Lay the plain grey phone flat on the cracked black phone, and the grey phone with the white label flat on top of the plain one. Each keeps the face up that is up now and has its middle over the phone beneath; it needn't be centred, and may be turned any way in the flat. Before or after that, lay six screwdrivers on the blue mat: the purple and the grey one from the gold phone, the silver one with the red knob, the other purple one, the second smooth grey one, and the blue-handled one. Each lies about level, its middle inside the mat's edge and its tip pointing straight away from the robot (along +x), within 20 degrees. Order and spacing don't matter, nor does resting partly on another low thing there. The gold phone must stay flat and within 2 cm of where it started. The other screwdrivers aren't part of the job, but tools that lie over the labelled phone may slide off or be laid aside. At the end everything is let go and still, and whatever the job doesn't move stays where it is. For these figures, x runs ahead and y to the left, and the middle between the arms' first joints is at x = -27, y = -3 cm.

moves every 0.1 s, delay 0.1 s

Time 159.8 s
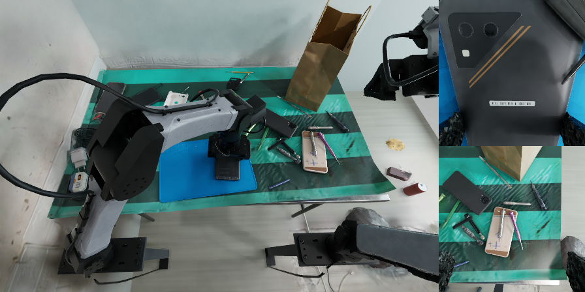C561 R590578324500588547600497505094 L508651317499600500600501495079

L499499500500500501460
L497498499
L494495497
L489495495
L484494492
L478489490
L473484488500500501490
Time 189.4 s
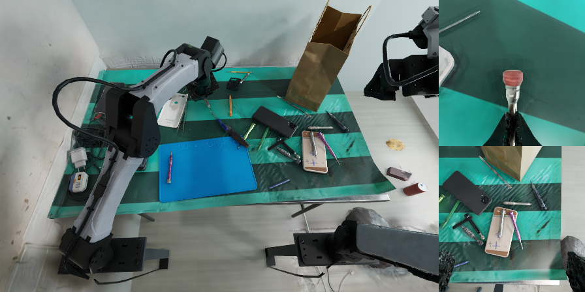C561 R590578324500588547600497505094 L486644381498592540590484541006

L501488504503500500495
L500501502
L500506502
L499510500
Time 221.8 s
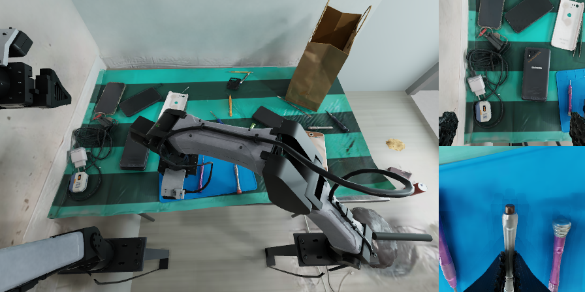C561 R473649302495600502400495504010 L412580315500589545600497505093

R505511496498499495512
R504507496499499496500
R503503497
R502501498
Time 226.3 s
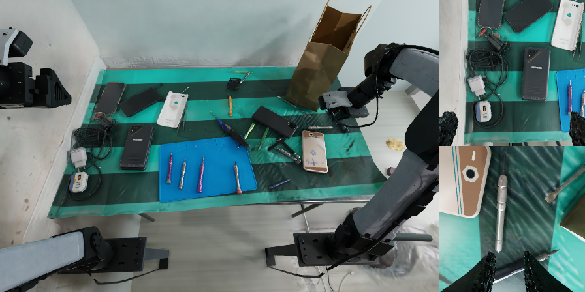C561 R599639352486598511490488599026 L412580315500589545600497505093

R500498503502504504500
R500498503502503503500
R499499503
R499499503
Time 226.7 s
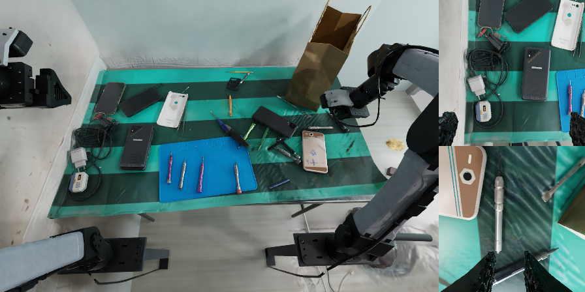C561 R599639352482598512494487599026 L412580315500589545600497505093

R500500502
R501500502
R501500502
R501500502
R501500502
hold
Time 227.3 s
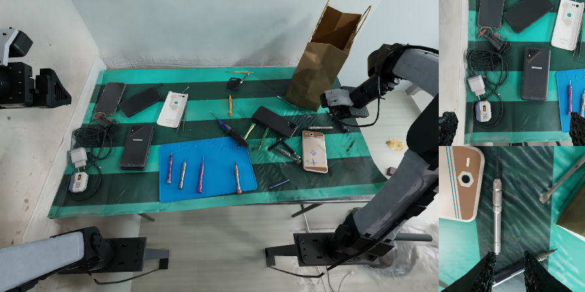C561 R599639352482597513495486599026 L412580315500589545600497505093

hold
hold
hold
hold
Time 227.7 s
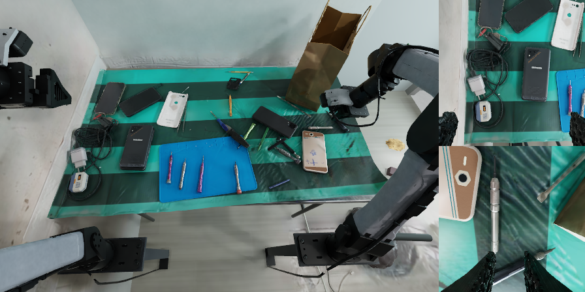C561 R599639353482597514495485599026 L412580315500589545600497505093

hold
R498509497497500500500
R496518496494501501500
R495528494492501502500
R493535492489501502500
R494532492490501501500
R495526492491500501500
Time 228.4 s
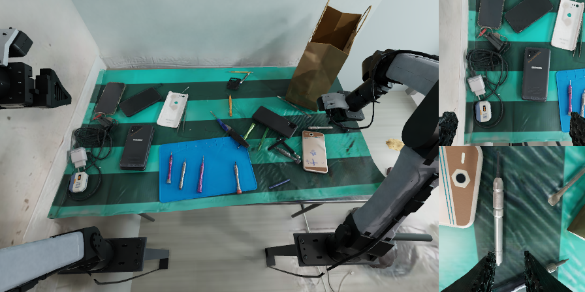C561 R598647352480598507496493600026 L412580315500589545600497505093

R497518493494500500500
R497515494495500500500
R497512494495500500500
R497512493495500500500
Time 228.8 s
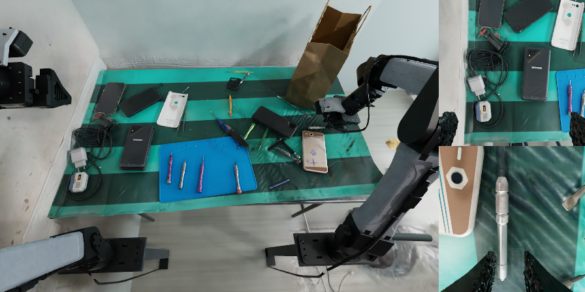C561 R598650351480598504497495600026 L412580315500589545600497505093

R497511493495500500500
R497508494496500500500
R497507494496500499500
R497507495496500499500
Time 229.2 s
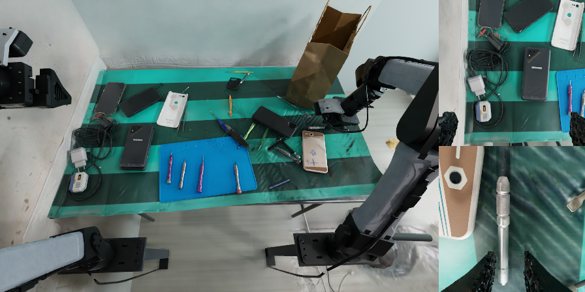C561 R598651351479598503497496600026 L412580315500589545600497505093

R497507494496500499500
R497506495497499499500
R497504495
R498503496
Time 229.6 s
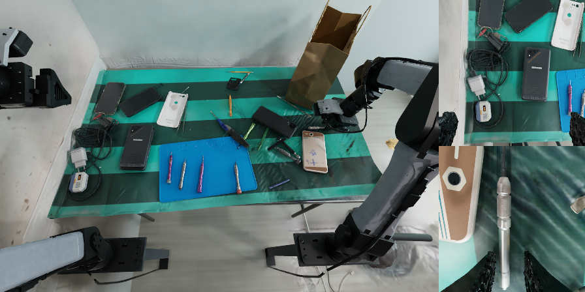C561 R598652351479598502497498600026 L412580315500589545600497505093

R499502496
R501501497
R501501497
hold
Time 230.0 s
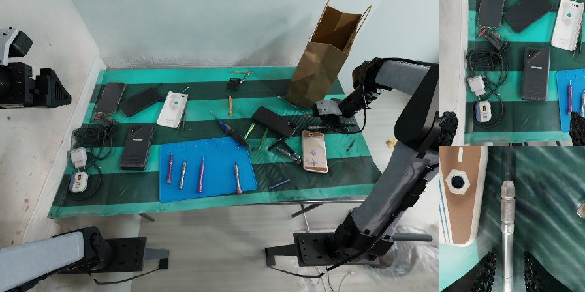C561 R598652350480598501497499600026 L412580315500589545600497505093

hold
R500500499499500500474
R500500499499500500474
R500500499499500500490
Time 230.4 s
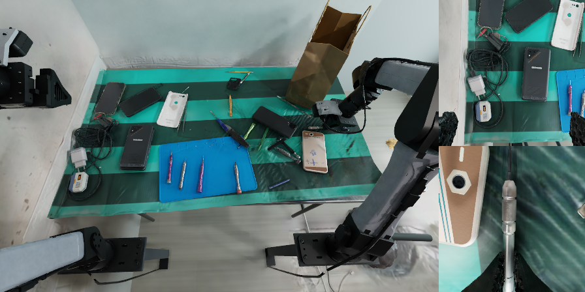C561 R598652350480598500497499600008 L412580315500589545600497505093

R500500500500500501493
R500500500500500501493
R500500500500500501493
R500497503
R501494505
R501488508502500500493
R502482510504500500493
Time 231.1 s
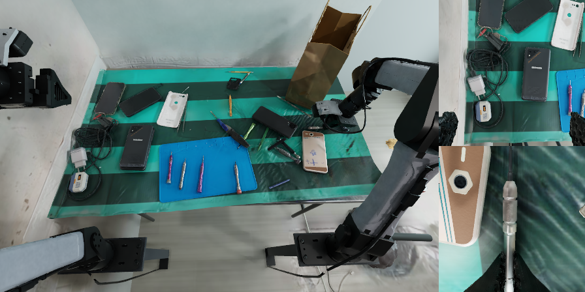C561 R598652350480598499497500600008 L412580315500589545600497505093

R502473512508500499493
R503466514510500499493
R503462514512500499493
R503458515513500498493
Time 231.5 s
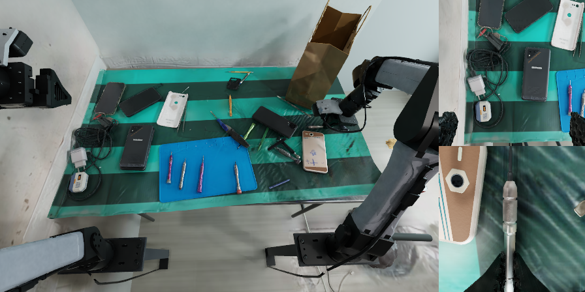C561 R598652350480598500497499600008 L412580315500589545600497505093

R502459515513500498493
R501464513511500499493
R502470512509500499493
R502474511508500499493
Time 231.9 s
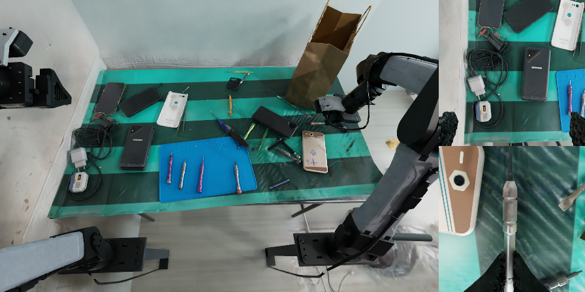C561 R598648351481598504497495600008 L412580315500589545600497505093

R502474511508500499493
R502474511508500499493
R501475510508500500493
R500481507506500500493
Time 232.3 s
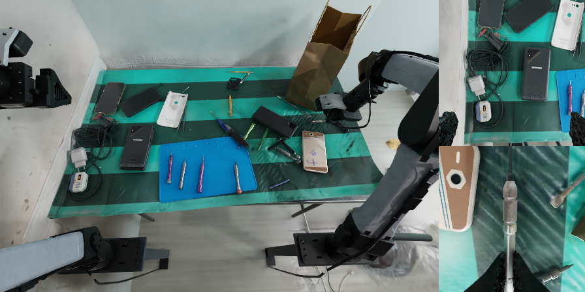C561 R599644354483598509496490599008 L412580315500589545600497505093

R499491503
R498500500
R498504499
R497504499
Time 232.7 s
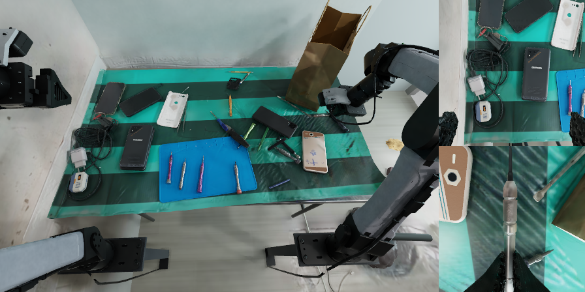C561 R599640355483598512496487599008 L412580315500589545600497505093

R498504499
R499504499
R499504499
R499504499
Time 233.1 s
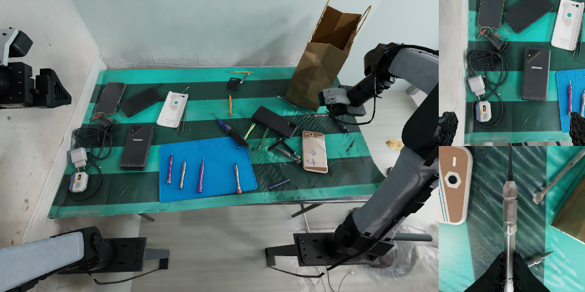C561 R598640355482598512496487599008 L412580315500589545600497505093

R499504499
R500504499
R500504499
R495502491499504501493
R489500483498508501493
R478494466498517501493
R469482459501524501493
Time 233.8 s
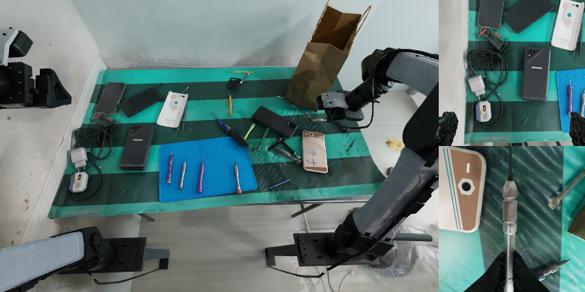C561 R596644347480598506503494600008 L412580315500589545600497505093

R459473453504531500493
R454473453505536500493
R447482457503541501493
R443489462501544502493
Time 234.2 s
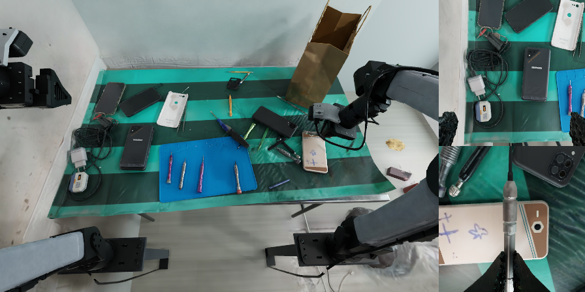C561 R579636327481598511529495596008 L412580315500589545600497505093

R438496473500546502493
R436500480500548502493
R434502486501550502493
R433503490502551503493
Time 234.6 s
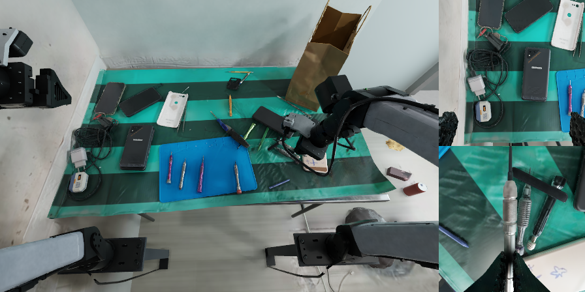C561 R554636314483598510558502581008 L412580315500589545600497505093

R432502493504552504493
R431502496505553505493
R430504497506554505493
R427504500506554506493
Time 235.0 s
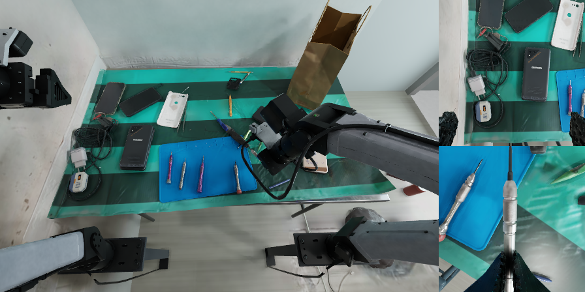C561 R531638303487599510584506554008 L412580315500589545600497505093

R430503506509550505493
R434504509511546505493
R456512512510537502493
R474518513508528499493
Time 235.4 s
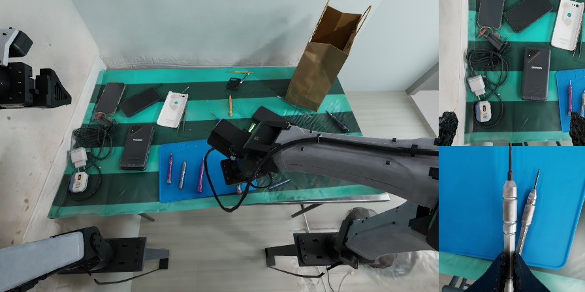C561 R510643297492599514598505520008 L412580315500589545600497505093

R489517515507519497493
R493514517507512497493
R495509518507508498493
R495506517507506498493
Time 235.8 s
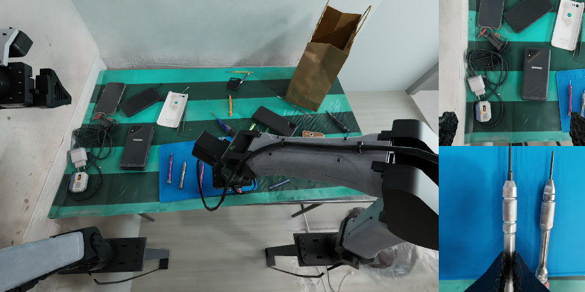C561 R510650296500599512600499507008 L412580315500589545600497505093

R494504517508504499493
R494503517508503499493
R495502517508503499493
R495502517508503499493
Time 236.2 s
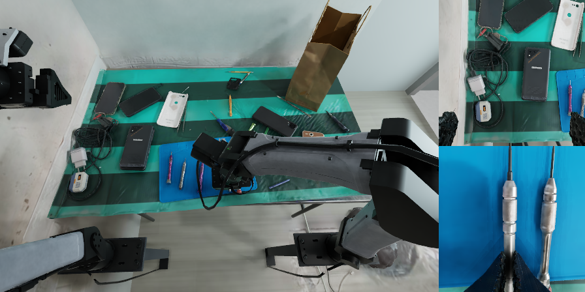C561 R510651296501599511600499506008 L412580315500589545600497505093

R495502516508503499493
R495502516508502499493
R495502516508502499515
R497502515508502499515
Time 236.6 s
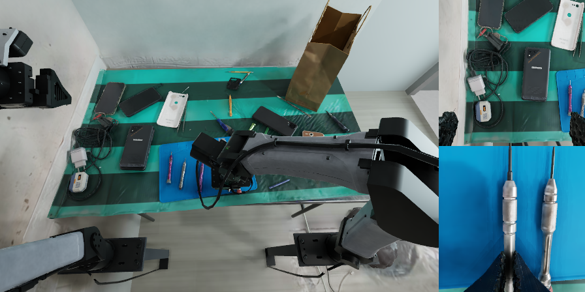C561 R510651297501599512600498505010 L412580315500589545600497505093

R497501515508502500512
R497498512506502501500
R498498511506502500500
R497498508505501500500
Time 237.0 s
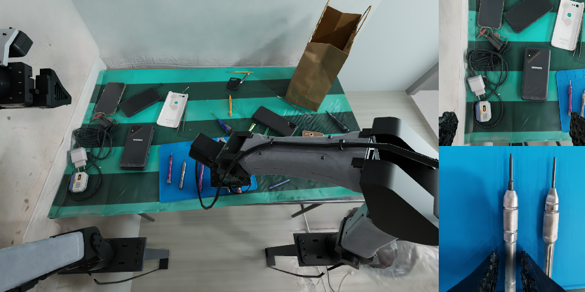C561 R509651300502599517600497504021 L412580315500589545600497505093

R498498502
hold
R501499497
R501500497
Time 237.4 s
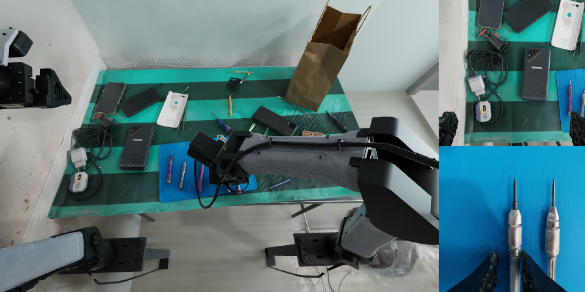C561 R508651301502598520600498503021 L412580315500589545600497505093

R501500496
R501500496
R501500497
R501500497
R501500497
R502500496
R502500497
R501500497
R501500497
R500500498
hold
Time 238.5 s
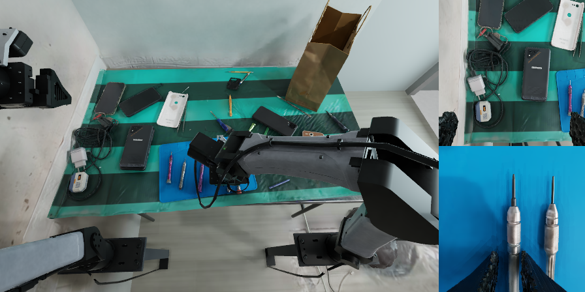C561 R508651301502598519600497503021 L412580315500589545600497505093

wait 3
R499491501502500503500
R497482502503500505500
R494464505507500510500
R492447508510499515500
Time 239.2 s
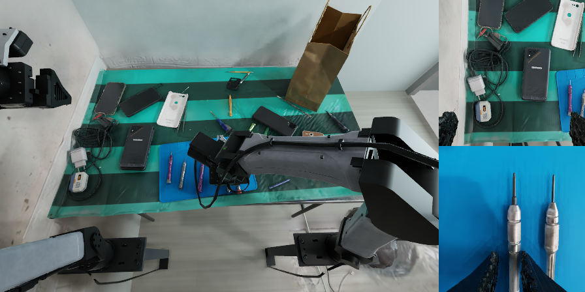C561 R508649301500598520600499503021 L412580315500589545600497505093

R491446524509494514500
R493454538508489509500
R494476559503481501500
R497491572500475495500
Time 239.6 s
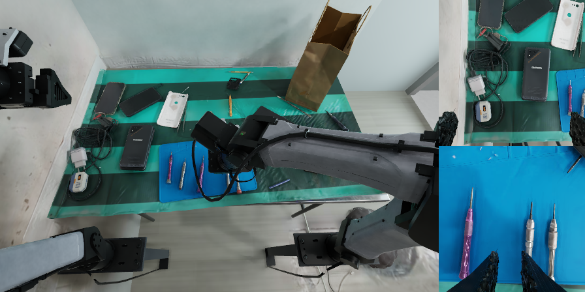C561 R504633311485595527599512510021 L412580315500589545600497505093

R497508577497470489508
R499519573494466487508
R499519564493465487505
R501516558493465489500
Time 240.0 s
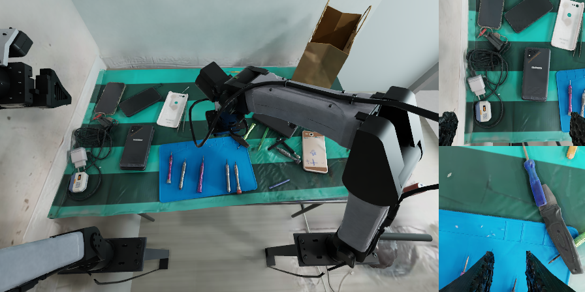C561 R502635339489597522594503533029 L412580315500589545600497505093

R502513542493470491500
R504512529493476492500
R506512513493482493500
R506512506494486495500
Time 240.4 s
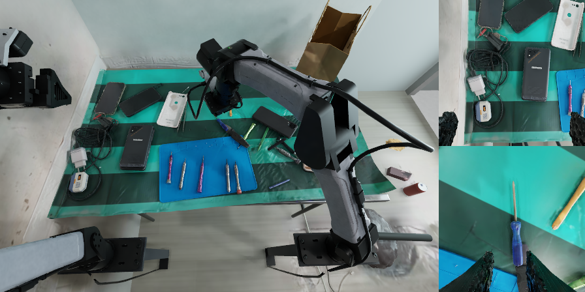C561 R501636354491598517584499554029 L412580315500589545600497505093

R506512500495491496500
R505510500496495497500
R504510500497497499500
R503510502498498499500
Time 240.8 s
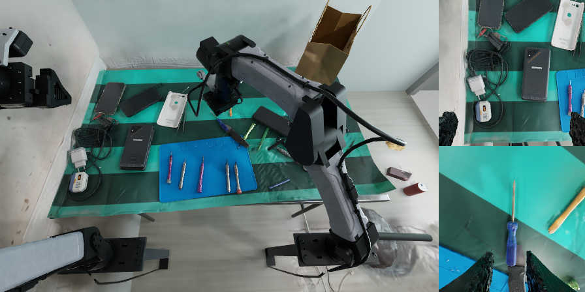C561 R502636354493599514581498559029 L412580315500589545600497505093

R503510502
R503510502
R502509502
R501508502
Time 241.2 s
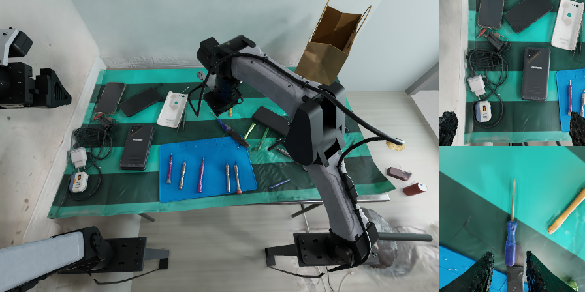C561 R502638354493599513580498560029 L412580315500589545600497505093

R500505501
hold
R499499501
R499498501
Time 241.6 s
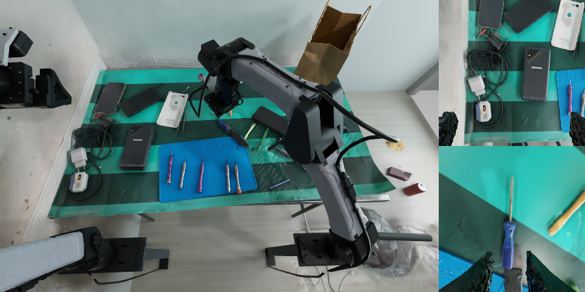C561 R503639354494599512580498560029 L412580315500589545600497505093

R499499501
R499499501
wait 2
R498507502498501499500
R497516503496502498500
R497525502495503497500
R501532496492503495500
R504527492492503495500
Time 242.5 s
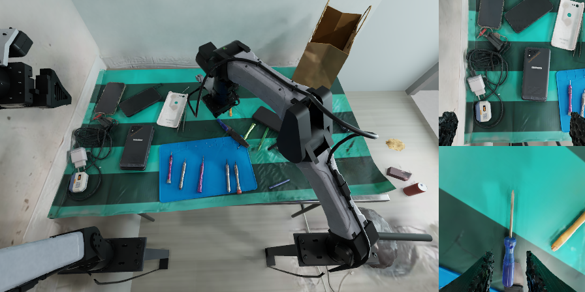C561 R501646356495599509580498561029 L412580315500589545600497505093

R504519493494503496500
R504510493496503497500
R503506495497503498500
R503507495497503498500
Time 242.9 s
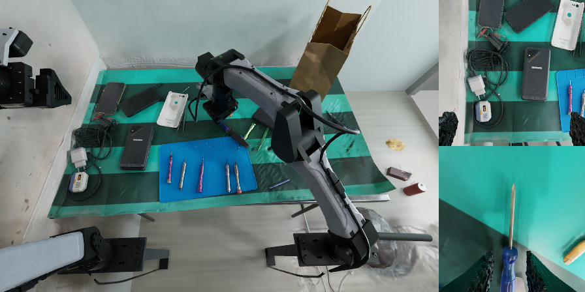C561 R502651355497600506580498560029 L412580315500589545600497505093

R503508495497503498500
R503507495497503498500
R503506495497503498500
R502506495497503498500
R502505495497503498500
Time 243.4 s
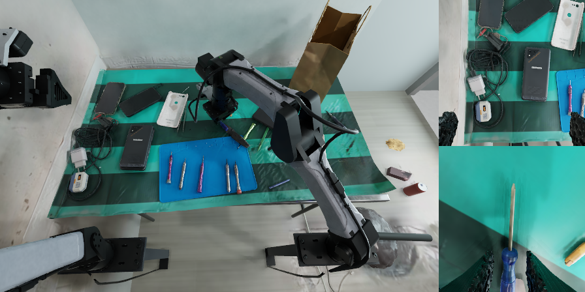C561 R502651355498600506580498560029 L412580315500589545600497505093

R502504496497503498500
R502501496498502498500
R502500496
R502501497
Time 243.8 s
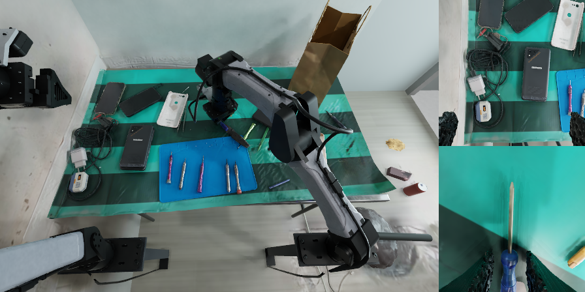C561 R502652355499600504581498558029 L412580315500589545600497505093

R501500498
hold
hold
hold
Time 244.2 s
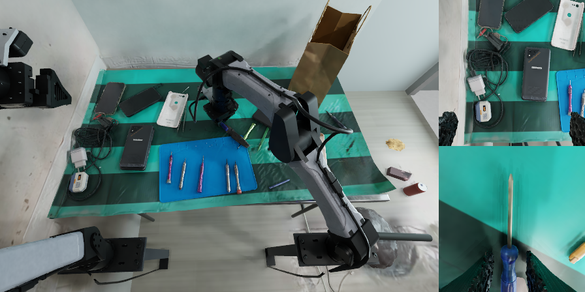C561 R503652354500600503581498558029 L412580315500589545600497505093

hold
hold
R499500501501500500470
R499500501501500500470
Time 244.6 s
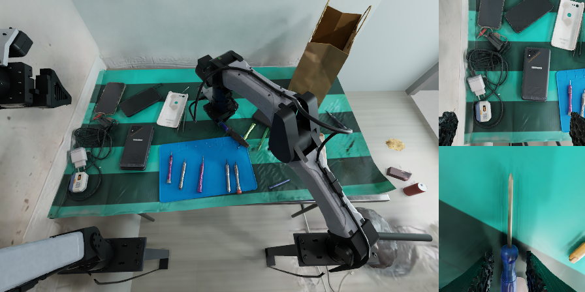C561 R502652354499600502581499558011 L412580315500589545600497505093

R500500501501500501489
R500500501501500500489
R500501501501500500489
R499493502502500501490
R499485503503500503490
R498474505505500504490
R496463506507500505490
R495460506508499506490
